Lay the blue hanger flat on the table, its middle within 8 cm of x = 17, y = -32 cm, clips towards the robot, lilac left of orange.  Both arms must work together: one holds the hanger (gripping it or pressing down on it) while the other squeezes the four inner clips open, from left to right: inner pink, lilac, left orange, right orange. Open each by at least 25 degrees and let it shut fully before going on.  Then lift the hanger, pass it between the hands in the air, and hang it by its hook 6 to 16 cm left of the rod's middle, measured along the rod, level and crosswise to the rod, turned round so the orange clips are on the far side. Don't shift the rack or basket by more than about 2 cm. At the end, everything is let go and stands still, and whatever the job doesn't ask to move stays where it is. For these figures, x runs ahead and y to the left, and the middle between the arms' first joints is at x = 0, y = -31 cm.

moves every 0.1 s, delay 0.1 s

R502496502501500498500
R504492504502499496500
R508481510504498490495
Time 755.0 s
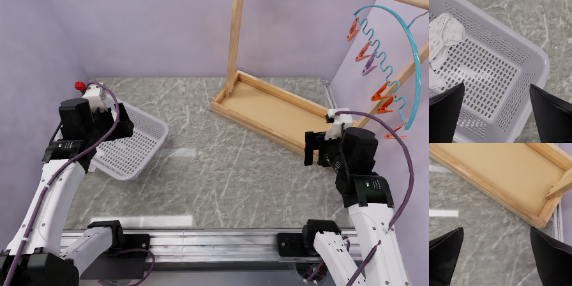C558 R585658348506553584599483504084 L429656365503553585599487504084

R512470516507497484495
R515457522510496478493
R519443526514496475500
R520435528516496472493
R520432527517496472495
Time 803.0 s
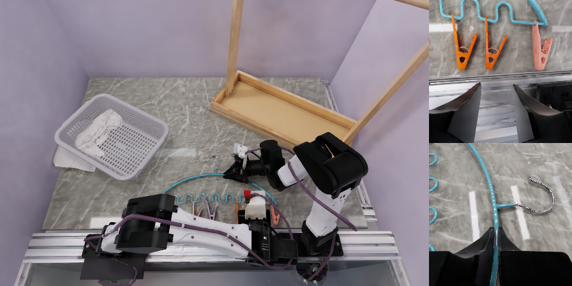C558 R512707344406534511513506599006 L538698297513574566599483499040

R502505505499505497495 L491510508506499508500
R502505505499505497495 L489508509506499508500
R502506505499505497495 L488508509506500508500
R502506505499505497495 L486509509506500509500
R502506505499505497495 L484511509506500510500
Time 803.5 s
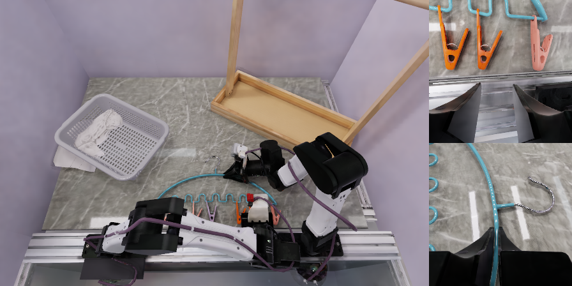C558 R512707344406534511513506599006 L541702296514574566598482499040

R502505505499505497495 L481513510506500511500
R502506505499505497495 L479514510506500512500
R502506505499505497495 L478512510506500512500
R502505505499505497495 L477510510506500512500
R502505505499505497495 L476509510507500513500
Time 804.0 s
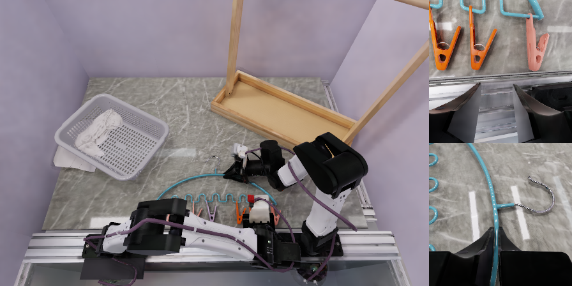C558 R512707344406534511513506599006 L543703296516573566598479499040

R502506505499505497495 L475508510507500513500
R502506505499505497495 L475508510507500513500
R502505505499505497495 L476508509505500513500
R502506505499505497495 L479506507504500512500
R502506505499505497495 L483503505502500509500
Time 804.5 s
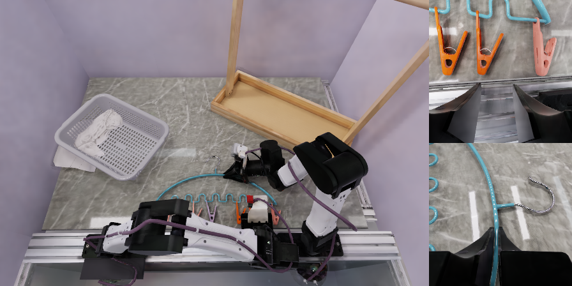C558 R512707344406534511513506599006 L540705298513571569599483499040

R502505505499505497495 L488500503501500506500
R502505505499505497495 L493498502501500504500
R502506505499505497495 L496498500
R502505505499505497495 L499498500
R502506505499505497495 L502498499
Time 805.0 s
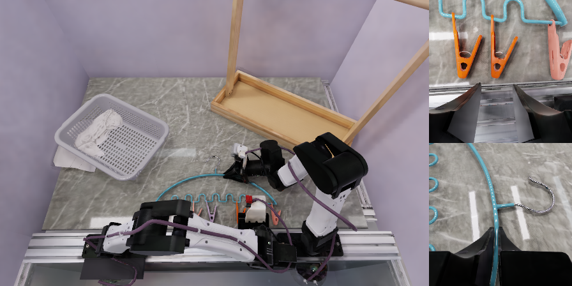C558 R512707344406534511513506599006 L536706299508570571600491499040

R502505505499505497495 L503498500
R502505505499505497495 L504498499
R502506505499505497495 L504498499
R502506505499505497495 L504498499
R502506505499505497495 L504498499
R502505505499505497495 L504498500
R502505505499505497495 L503498499
R502506505499505497495 L504500506
R502506505499505497495 L504501512
R502505505499505497495 L507502520
R502505505499505497495 L510503526
R502505505499505497495 L509503522
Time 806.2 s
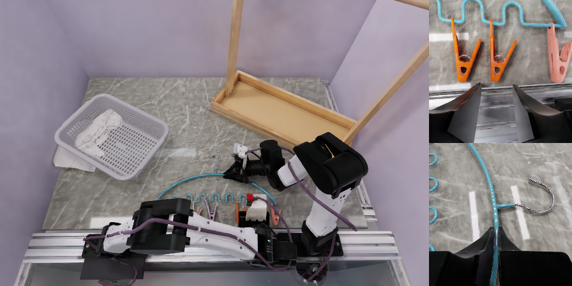C558 R512707344406534511513506599006 L537706301508570571600491498040

R502506505499505497495 L510503521
R502505505499505497495 L510504517
R502505505499505497495 L510503514
R502505505499505497495 L508503515
R502506505499505497495 L507503514
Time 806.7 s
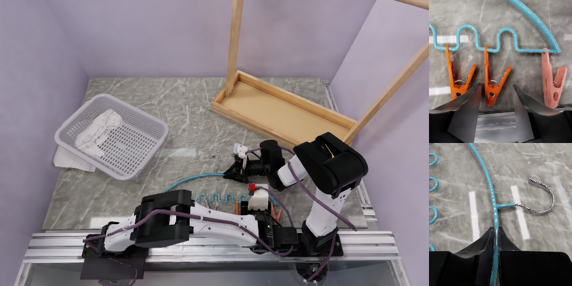C558 R512707344406534511513506599006 L539706308507570571600492498040

R502506505499505497495 L506503512
R502505505499505497495 L505504511
R502505505499505497495 L505504510
R502506505499505497495 L504504510
R502506505499505497495 L504504510
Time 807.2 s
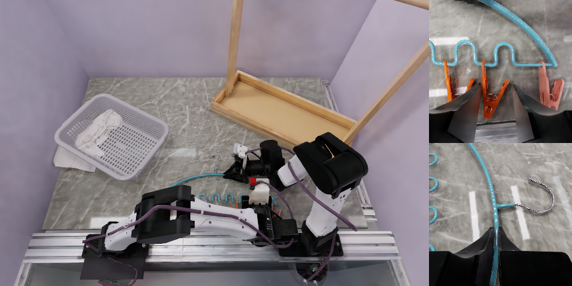C558 R512707344406534511513506599006 L540705312507569572600492498040

R502506505499505497495 L503505507
R502505505499505497495 L503505504
R502505505499505497495 L503505501497500499500
R502506505499505497495 L503505500497500499500
R502506505499505497495 L502505500497500499500
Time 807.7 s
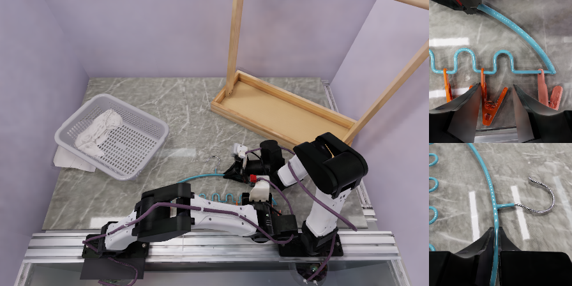C558 R512707344406534511513506599006 L540705314507569572600492498040

R502505505499505497495 L503505500497500499500
R502505505499505497495 L502505500497500499500
R502505505499505497495 L502505500
R502506505499505497495 L502503499
R502506505499505497495 L501502499
R502505505499505497495
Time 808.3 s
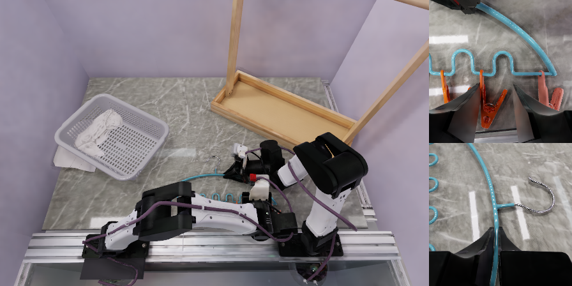C558 R512707344406534511514507599006 L540706315507571570600491498040

R502506505499505497495
R502506505499505497495
R502505505499505497495 L498500499
R502505505499505497495 L495500500
R502505505499505497495 L492500500
R502506505499505497495 L489500500
R502506505499505497495 L488498501
R502506505499505497495 L488498501500499500469
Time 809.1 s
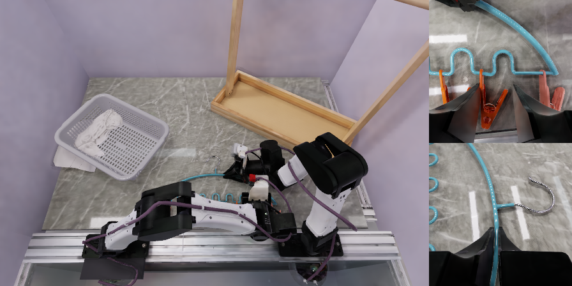C558 R512707344406534511514507599006 L540707315509571570599490498040

R502505505499505497495 L488498501500499501469
R502505505499505497495 L490498501500499501477
R502506505499505497495 L499496500500499497494
R502506505499505497495 L499496500500499497494
R502506505499505497495 L499496500500499497494
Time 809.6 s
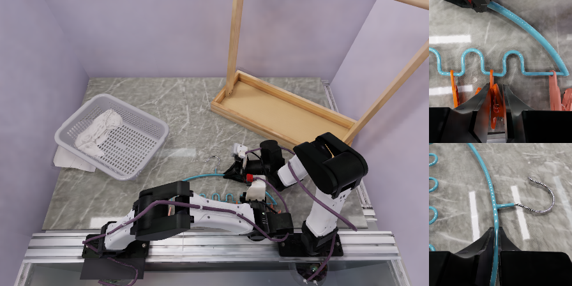C558 R512707344406534511514507599006 L537708315506571570600493498015

R502505505499505497495 L499496500
R502506505499505497495 L500496500500500499504
R502506505499505497495 L500497500
R502505505499505497495 L500497500
R502505505499505497495 L500497500
R502506505499505497495 L499497500
R502506505499505497495 L500497500
R502506505499505497495 L499497500
R502505505499505497495 L500497500
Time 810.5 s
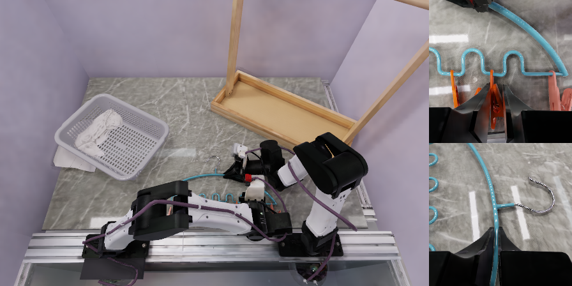C558 R512707344406534511514507599006 L537708315508571570600491498015

R502505505499505497495 L500497500
R502505505499505497495 L500497500
R502506505499505497495 L500497500
R502506505499505497495 L500498500
R502505505500505497495 L500497499501500500514
R502505505500505497495 L501496497501500500510
R502504505500505497495 L502495493501500500516
R502503505500505497495 L500497489501500502506
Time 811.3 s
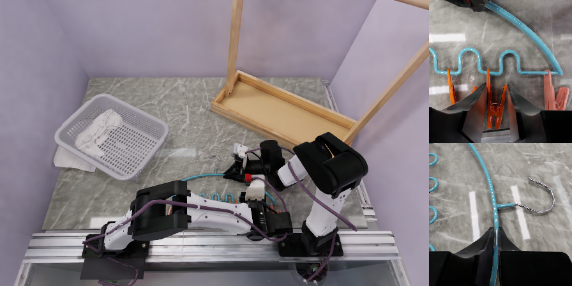C558 R512707344407534511514507599006 L538707314509571570599488499027

R502503505500505497495 L499494486501499503510
R502503505500504497495 L499490483501499503505
R502502505500504497514 L494482483501500504500
R502501505500504498511 L493475485502500503500
R502498505500504498523 L491478492502502503500
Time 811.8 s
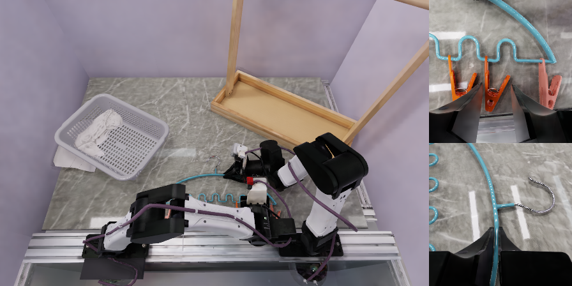C558 R512707344407534510514508599011 L538703310508572569599490499036

R502496509502505497514 L492481499502504502500
R505490509502505497512 L488488504501511503500
R510485513504506497500 L482495507501518507500
R518475516505507498500 L478500508501524508500
R525464518507508500500 L483499510500525507500
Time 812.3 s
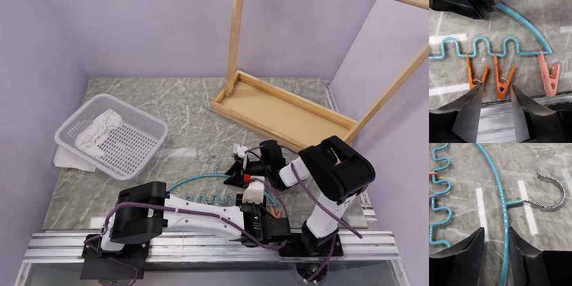C558 R514707341408538509515514598030 L533695308514572568599491489036

R521462519510506502500 L492500509500522505500
R521455525515508504500 L495500507499523505500
R521452530518511505500 L494502506499525505500
R518456530519510505500 L493505505499522506500
R521453535521513505500 L491502506499523505500
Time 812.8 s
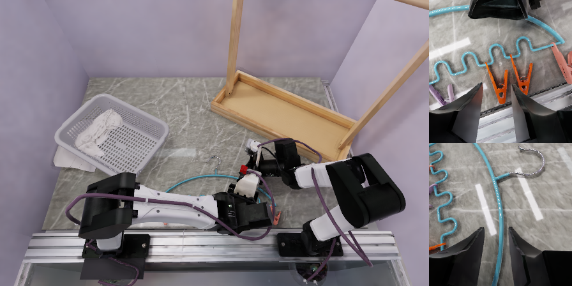C558 R526702342412544519531521593030 L526693312525574562594497466036

R524452538521516504500 L494500506499524504500
R521455536520514504500 L494503504499521504500
R523451538521516504505 L493503506499523505500
R525449539521517503505 L494502507499525505500
R521453536520515503500 L495505505499522505500
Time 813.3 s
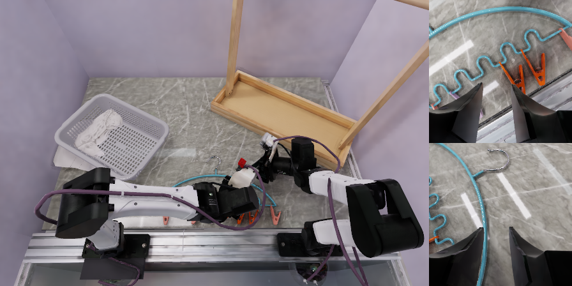C558 R537696346418544537548517586033 L521690315535577554584500446036

R524448538521517503500 L495505507499524505500
R525445539521519502500 L497506508499526504500
R520449535520516502500 L499508506499522504500
R521443537521518501500 L499509510498524504500
R522439539521520501500 L503509512498527504500
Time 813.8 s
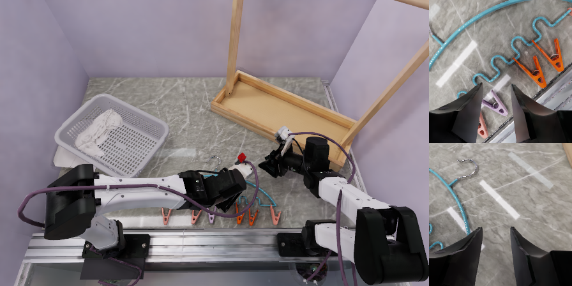C558 R546690352429544555566515574035 L516690319542580543569503428036

R527431543521524500500 L504511517498530504500
R521433541523519500500 L506510513499524502500
R512436538523512500500 L510508505499518501500
R514431540524514500500 L514510506499520501500
R511433538524511501500 L514510506499516501500
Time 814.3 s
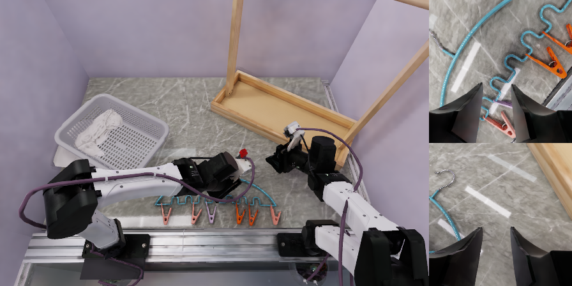C558 R554687355444548568581514557035 L513691324547583531550504414036

R508432537526508501500 L513510507499513501500
R503434534526504501500 L512509504499508500500
R509426538526509500500 L513511510498514501500
R508427537526508500500 L513511510498512501500
R506426537527507500500 L513511510498510501500
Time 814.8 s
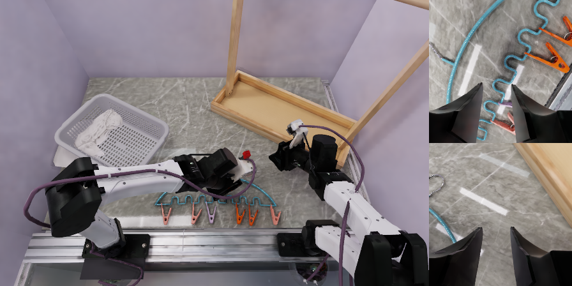C558 R556685357451549572586513550035 L513691326549583526541505409036

R502431533527503501500 L510511503498507501500
R508426536527509500500 L511513508497514502500
R507425536527508501500 L511512508497513502500
R505425535527507501500 L510512508497511502500
R502428532527504501500 L508512502498507502500
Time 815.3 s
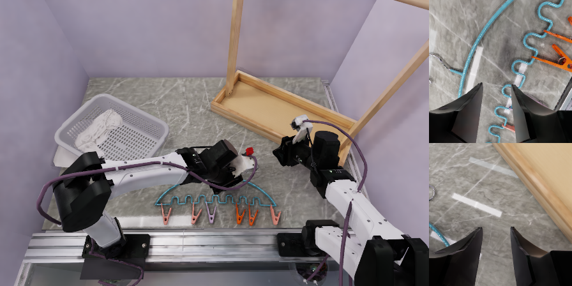C558 R560681360458549577590511542035 L514692330550584522533505406036

R499433529526502501500 L508511498497506501500
R498434529527501501500 L509510499497505501500
R497433529527500501500 L509510499497504501500
R505424534527507500500 L508513508497511502500
R505433530524507500500 L505510507498510502500
